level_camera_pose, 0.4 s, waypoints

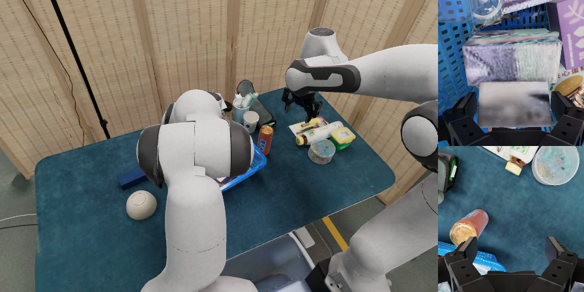R 289 768 775, 0 100 0, 76 0 -65, 75. L -93 962 702, -21 97 -11, 49 1 -87, 80. Camera 1035, 0 77 63, 100 0 0
R572692444500600500576500435075 L477741426479597489549501413080

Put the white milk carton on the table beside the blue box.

L477740426480597489549501413040
